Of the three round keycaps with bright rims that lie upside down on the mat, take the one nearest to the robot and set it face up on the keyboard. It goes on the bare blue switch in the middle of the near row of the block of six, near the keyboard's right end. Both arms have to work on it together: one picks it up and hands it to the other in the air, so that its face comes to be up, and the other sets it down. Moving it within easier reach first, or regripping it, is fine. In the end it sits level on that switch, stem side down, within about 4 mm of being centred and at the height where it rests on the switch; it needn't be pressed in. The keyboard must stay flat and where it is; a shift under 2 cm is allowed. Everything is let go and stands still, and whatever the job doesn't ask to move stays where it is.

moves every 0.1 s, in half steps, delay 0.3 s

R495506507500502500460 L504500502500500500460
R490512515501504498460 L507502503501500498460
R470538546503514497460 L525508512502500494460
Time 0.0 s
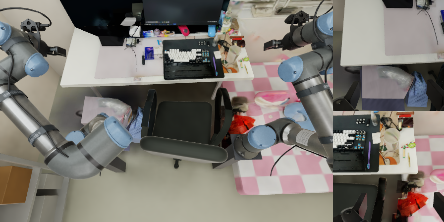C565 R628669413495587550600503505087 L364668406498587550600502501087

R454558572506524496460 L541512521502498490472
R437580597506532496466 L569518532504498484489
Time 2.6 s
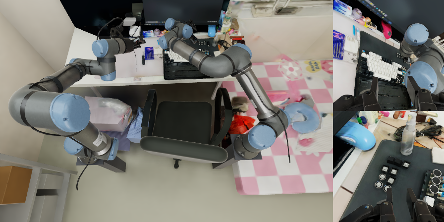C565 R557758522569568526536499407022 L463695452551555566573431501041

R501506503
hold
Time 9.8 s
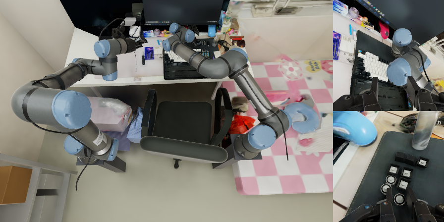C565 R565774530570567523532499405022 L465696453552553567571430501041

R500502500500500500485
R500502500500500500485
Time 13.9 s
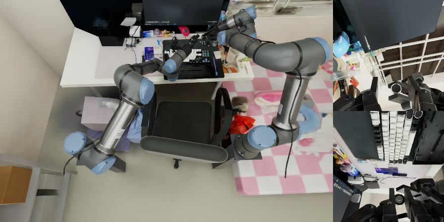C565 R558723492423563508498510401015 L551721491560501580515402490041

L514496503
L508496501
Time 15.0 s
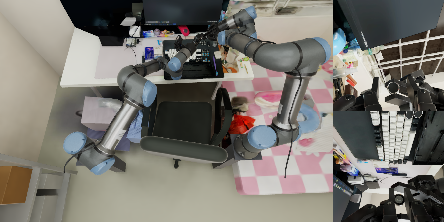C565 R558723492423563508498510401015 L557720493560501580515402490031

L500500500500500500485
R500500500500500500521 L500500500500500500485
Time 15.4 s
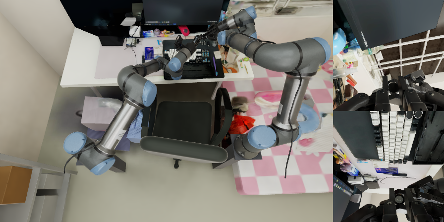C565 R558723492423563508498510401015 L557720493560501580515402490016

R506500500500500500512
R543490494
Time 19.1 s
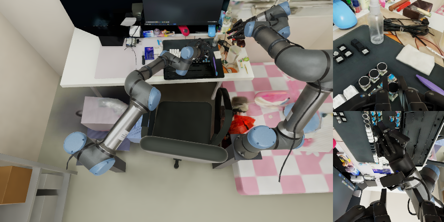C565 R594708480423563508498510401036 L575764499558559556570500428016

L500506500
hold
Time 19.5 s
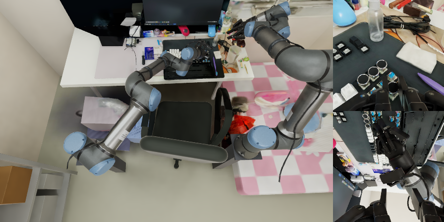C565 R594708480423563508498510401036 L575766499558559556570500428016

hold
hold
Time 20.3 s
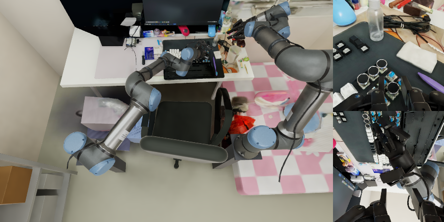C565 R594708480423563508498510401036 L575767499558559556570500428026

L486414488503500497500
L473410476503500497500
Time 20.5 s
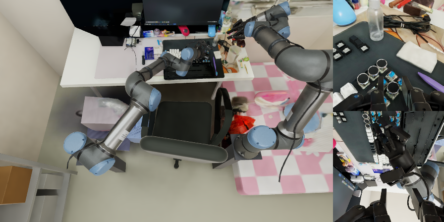C565 R594708480423563508498510401036 L575767499558559556570500428026

L452422454
L438440445
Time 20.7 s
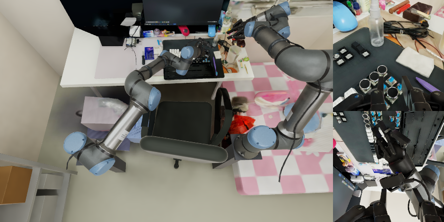C565 R594708480423563508498510401036 L575761498558558557570500429026

L437468442499500502500
L445484450
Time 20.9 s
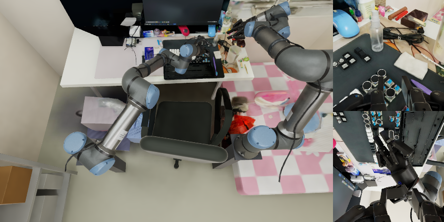C565 R594708480423563508498510401036 L572754495559557557570500429026

L464506466497500503500
L478514480
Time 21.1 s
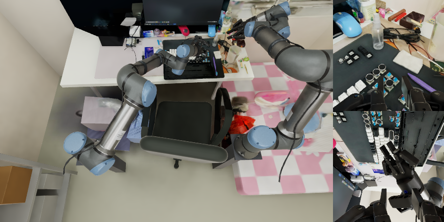C565 R594708480423563508498510401036 L567749490559557558570500429026

L491508494
L494500500
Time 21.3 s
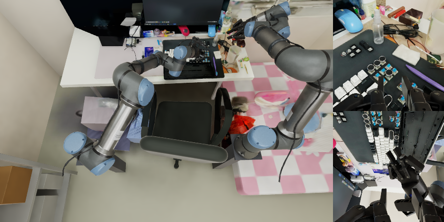C565 R594708480423563508498510401036 L562749485558558557570500429026

L497494501
L499494502
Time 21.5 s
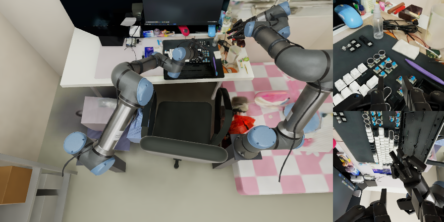C565 R594708480423563508498510401036 L561751484558559557570500429026

L499494502
L499494502
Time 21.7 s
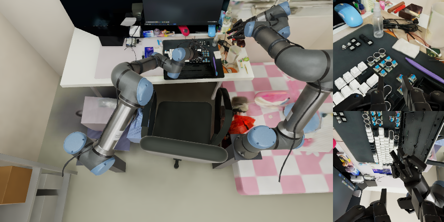C565 R594708480423563508498510401036 L560751484558559557570500429026

L499496502
hold
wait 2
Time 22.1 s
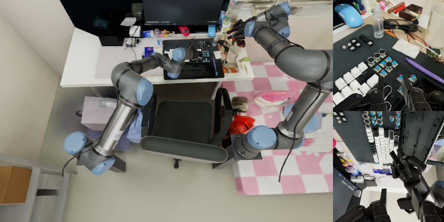C565 R594708480423563508498510401036 L560751484558559557570500429026

hold
hold
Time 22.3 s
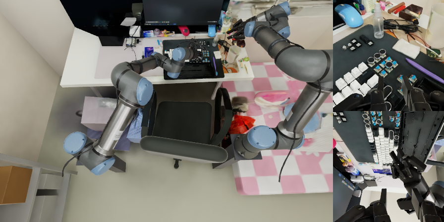C565 R594708480423563508498510401036 L560751484558559557570500429026

hold
hold
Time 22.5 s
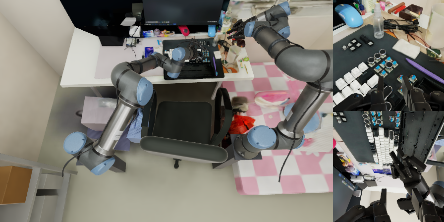C565 R594708480423563508498510401036 L560751484558559557570500429026

hold
hold
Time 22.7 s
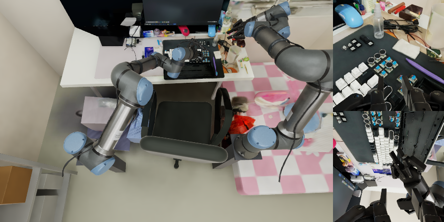C565 R594708480423563508498510401036 L560751484558559557570500429026

hold
hold
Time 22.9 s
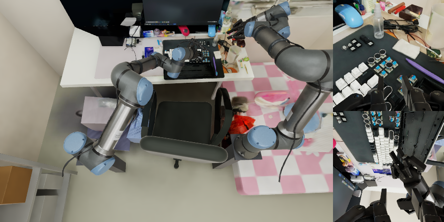C565 R594708480423563508498510401036 L560751484558559557570500429026

hold
hold
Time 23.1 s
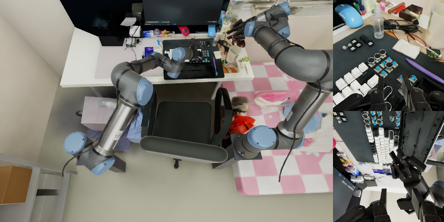C565 R594708480423563508498510401036 L560751484558559557570500429026

done
